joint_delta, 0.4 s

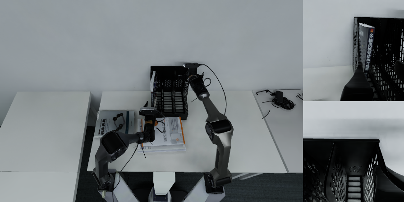R joints 16 119 -111 -21 34 24, 594 -188 244, 81 1 -58, 1 -100 0, 4. L joints -50 110 -51 -51 -62 23, 408 40 186, 99 -8 -6, -8 -100 3, 60. Camera -123 16 1021, 55 3 -83, 2 -100 -3

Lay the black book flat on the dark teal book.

R500500500500500500496 L516521466507508507499
